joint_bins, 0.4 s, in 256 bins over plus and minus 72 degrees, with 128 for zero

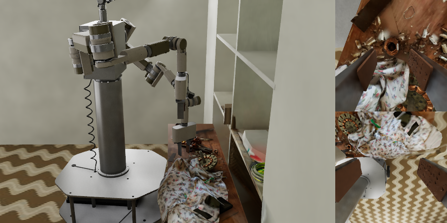R joints 7 33 -112 -84 -92 -124, 433 -373 426, 1 2 -100, -1 -100 -2, 84. L joints 34 109 -31 117 -69 -5, 432 -39 61, 0 1 -100, 77 64 0, 49. Camera 512 -1775 941, -9 93 -34, 100 10 0

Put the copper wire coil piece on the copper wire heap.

128 128 128 128 128 128 255 133 134 142 129 134 134 145
